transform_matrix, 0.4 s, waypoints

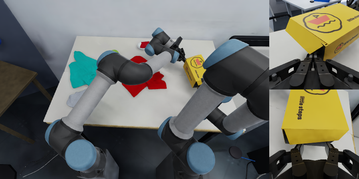R 464 -417 98, 68 -10 -73, 17 -94 29, 48. L 681 -323 95, -39 -75 -53, -89 46 0, 1. Camera -125 20 953, 54 1 -84, 3 -100 0
right matrix: 0.715 0.170 0.678 0.464 0.318 -0.943 -0.098 -0.417 0.623 0.285 -0.729 0.098; gripper: 0.048
left matrix: -0.246 -0.886 -0.393 0.681 -0.468 0.463 -0.752 -0.323 0.849 -0.001 -0.529 0.095; gripper: 0.001

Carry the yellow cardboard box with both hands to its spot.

right matrix: 0.716 0.170 0.678 0.463 0.317 -0.943 -0.098 -0.417 0.623 0.285 -0.729 0.098
left matrix: -0.248 -0.882 -0.401 0.676 -0.465 0.471 -0.750 -0.327 0.850 0.000 -0.527 0.095; gripper: 0.000
